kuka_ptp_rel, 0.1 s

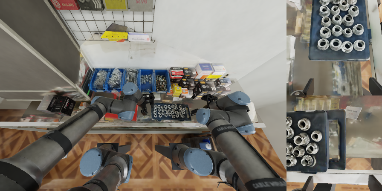R joints -97 -71 -141 -59 98 -6, 274 -407 106, 0 14 -99, -4 -99 -14, 87. L joints -102 -86 -134 -46 70 78, 333 -23 105, 0 -35 -94, -100 1 0, 88. Camera 85 18 784, 47 -1 -88, 0 -100 1

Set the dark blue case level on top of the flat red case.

R: PTP_REL {A1 0.18, A2 -1.05, A3 0.48, A4 0.58, A5 -0.02, A6 -0.20}
R: GRIP(47.6)
L: PTP_REL {A1 -0.31, A2 -0.34, A3 -0.09, A4 0.49, A5 0.02, A6 -0.21}
L: GRIP(47.6)
